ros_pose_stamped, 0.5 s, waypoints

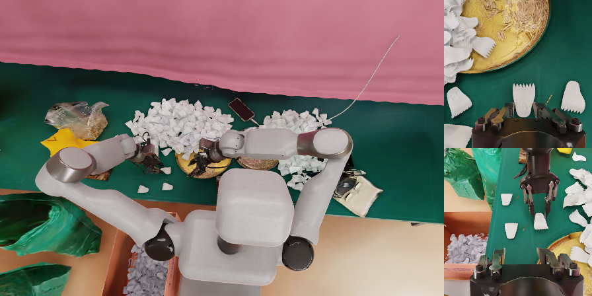R 324 190 149, -10 60 -79, 100 7 -7, 50. L 365 334 26, 7 -38 -92, -99 -15 -1, 29. Camera -116 31 1236, 46 2 -89, 8 -100 2
right_pose: {position: {x: 0.3240, y: 0.1900, z: 0.1494}, orientation: {x: -0.654, y: -0.685, z: -0.194, w: 0.257}}
right_gripper: {position: 0.0504}
left_pose: {position: {x: 0.3654, y: 0.3337, z: 0.0258}, orientation: {x: 0.744, y: -0.638, z: 0.152, w: 0.125}}
left_gripper: {position: 0.0292}

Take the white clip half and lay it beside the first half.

right_pose: {position: {x: 0.3240, y: 0.1901, z: 0.1502}, orientation: {x: -0.652, y: -0.686, z: -0.197, w: 0.255}}
right_gripper: {position: 0.0514}
left_pose: {position: {x: 0.3634, y: 0.3335, z: 0.0158}, orientation: {x: 0.745, y: -0.637, z: 0.151, w: 0.127}}
left_gripper: {position: 0.0222}
